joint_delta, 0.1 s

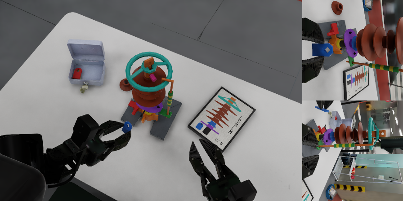R joints -25 -83 65 -111 -60 -27 13, 438 -200 204, 63 75 -21, 77 -64 0, 19. L joints 12 8 -29 -143 16 67 28, 398 14 134, 80 -24 -56, -28 -96 0, 27. Camera 157 -213 954, 40 22 -89, 49 -87 0

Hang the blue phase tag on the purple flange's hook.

R500500500500500500500499 L482492499517501503499489
